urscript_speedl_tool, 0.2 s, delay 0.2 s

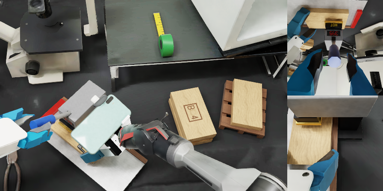R -85 871 354, -47 82 34, 60 1 80, 94. L -215 714 346, 43 67 61, -82 0 58, 40. Camera 918, 5 85 52, 100 -6 0

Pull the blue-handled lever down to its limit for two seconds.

speedl(in_tool([0.035, -0.005, 0.026, 0.01, -0.02, 0.00]), a=5) # right
rq_move(104) # right
speedl(in_tool([0.000, 0.000, 0.000, 0.00, 0.00, 0.00]), a=5) # left
rq_move(171) # left
